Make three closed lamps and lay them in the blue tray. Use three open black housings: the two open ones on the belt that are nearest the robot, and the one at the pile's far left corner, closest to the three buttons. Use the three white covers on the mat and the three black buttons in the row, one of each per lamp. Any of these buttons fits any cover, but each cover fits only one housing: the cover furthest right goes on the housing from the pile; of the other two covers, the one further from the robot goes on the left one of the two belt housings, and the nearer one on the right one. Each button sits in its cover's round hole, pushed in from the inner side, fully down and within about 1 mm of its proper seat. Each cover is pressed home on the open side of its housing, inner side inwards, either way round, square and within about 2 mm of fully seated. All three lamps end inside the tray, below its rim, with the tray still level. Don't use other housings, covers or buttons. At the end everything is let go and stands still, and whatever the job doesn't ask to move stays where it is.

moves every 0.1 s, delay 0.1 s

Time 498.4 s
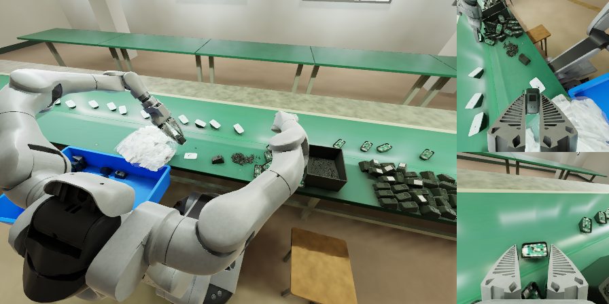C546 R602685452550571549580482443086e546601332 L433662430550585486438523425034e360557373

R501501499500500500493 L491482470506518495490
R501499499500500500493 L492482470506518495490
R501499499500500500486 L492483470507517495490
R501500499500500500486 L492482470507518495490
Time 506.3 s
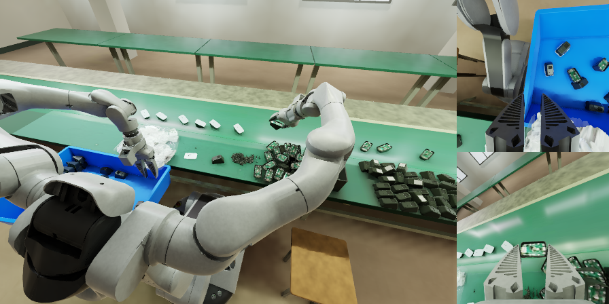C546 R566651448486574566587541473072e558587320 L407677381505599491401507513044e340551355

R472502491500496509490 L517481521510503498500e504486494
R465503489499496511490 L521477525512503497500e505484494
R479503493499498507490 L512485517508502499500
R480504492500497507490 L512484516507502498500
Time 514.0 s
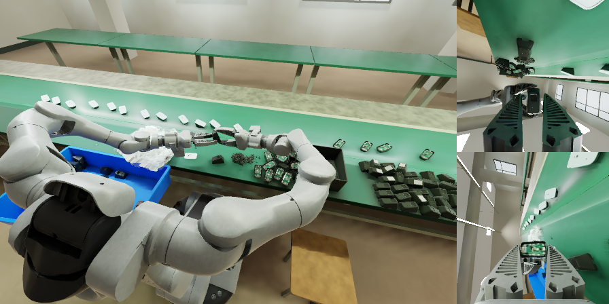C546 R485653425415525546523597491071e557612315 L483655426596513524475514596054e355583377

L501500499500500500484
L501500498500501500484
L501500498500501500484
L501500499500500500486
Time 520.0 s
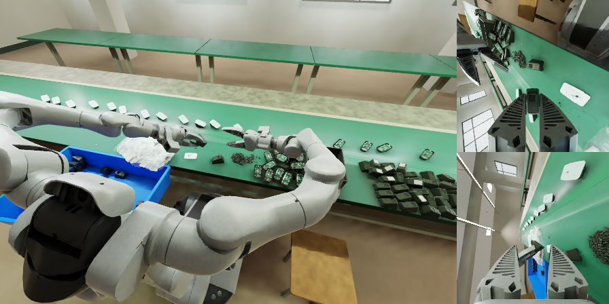C546 R495651421415525547524597492086e561607311 L461664426565564541435575487034e339564361

L483506504485489500490
L484506503485489500490e503490499
L485507503485489500490e505489500
L484506505486489501490
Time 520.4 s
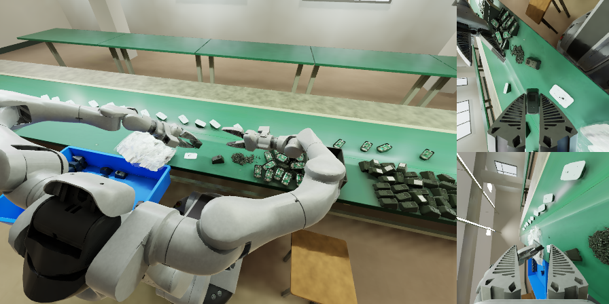C546 R495651421415525547524597492086e561607311 L454667426559572535440569460034e339562360

L484506504485489500490
L484507503485489500490
L487508502485489500490
Re501494501 L490508500485488501490
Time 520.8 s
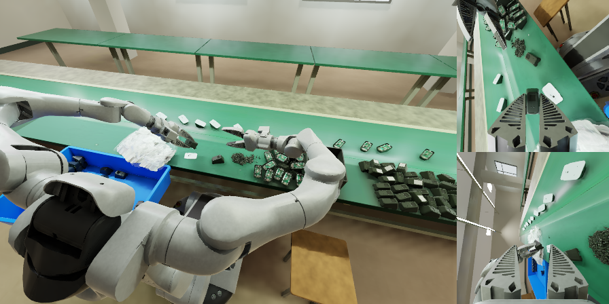C546 R495651421415525547524597492086e561606311 L448669427555579528449558437034e341560361

Re501494501 L492508500485488501490e514490508
R500496502 L493508499485488501490
L493506500485488502490
R500502499 L494506499485488502490
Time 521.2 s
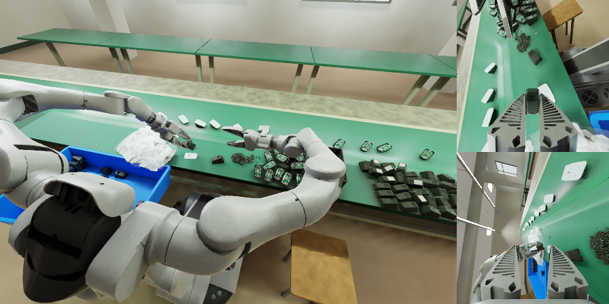C546 R495650421415525547524597493086e561605312 L446670427550584520462542418034e345557364

L494508498485488501490
L493508498485488501490
L493507498485489501490
L494507498486489501490
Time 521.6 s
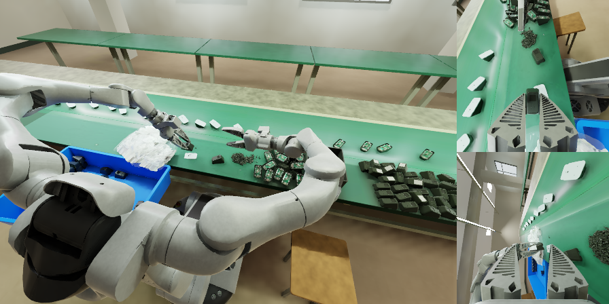C546 R495651421415525547524597492086e561605311 L444671427548587510477523406034e350556367

L496506499491492501490
L496506498491493501490
L496506497488491501490
L496505499492494501490
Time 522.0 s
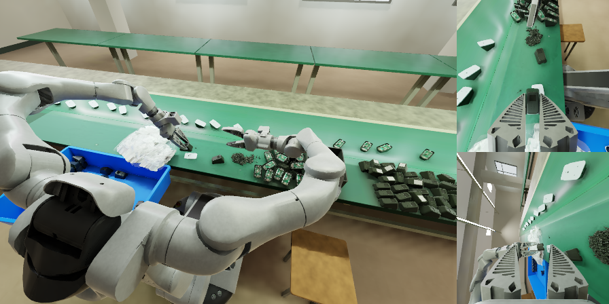C546 R495651421415525547524597492086e561605311 L443672426547588502489508401034e353556369

L497505499495496501490e503507505
L499503498495496501490e502507504
L497505497495497501490
L498505497
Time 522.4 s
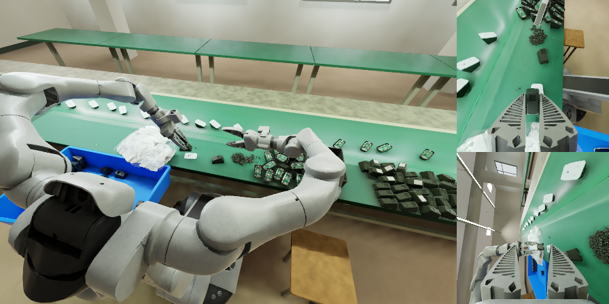C546 R495651421415525547524597492086e561605311 L442673427546589499496501400034e355557371

L500502498
L501501498
L501501498
L501501498
L500501498
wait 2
L504501497500500500507
L508502495
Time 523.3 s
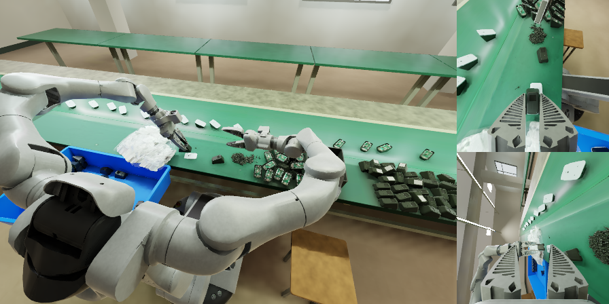C546 R495651421415525547524597492086e561605311 L442674426545589498496499400034e356557372

L513504494
L516506492501501500500
L512509493
L507510495
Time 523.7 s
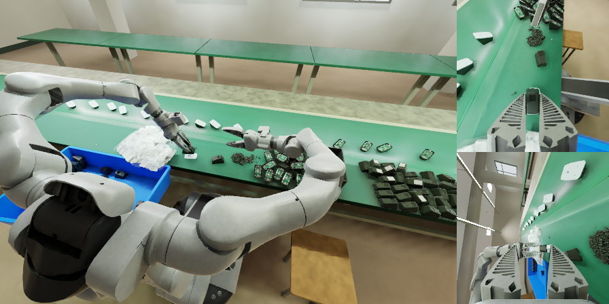C546 R495651421415525547524597492086e561605311 L447675423546589498496500400034e358557373

L503509498
L501509499
L501508500
L500507501
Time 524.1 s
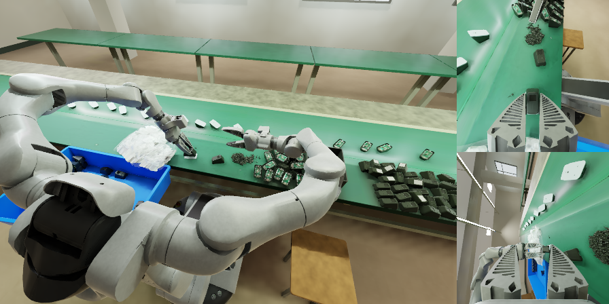C546 R495651421415525547524597492086e561605311 L448678422546589497496499400034e359559374

L500506502
L499506502
L499505502e498506501
L499505502
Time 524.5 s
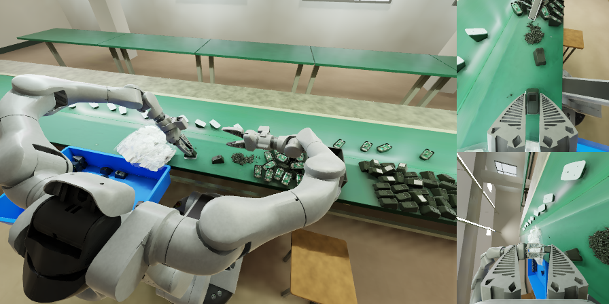C546 R495651421415525547524597492086e561605311 L449680422546589497495499400034e359560374

L497506501
L497505501
L498504501
L498505501
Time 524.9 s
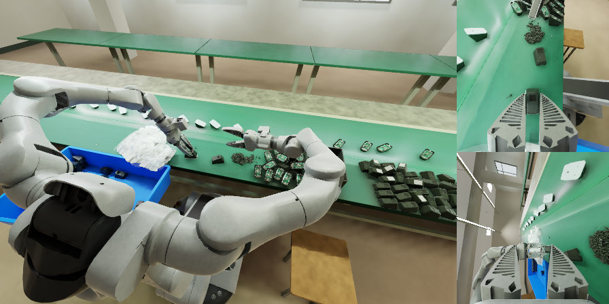C546 R495651421415525547524597492086e561605311 L449681422546589497495499400034e359561375

L497505501
L497505501
L498503502
L498502502
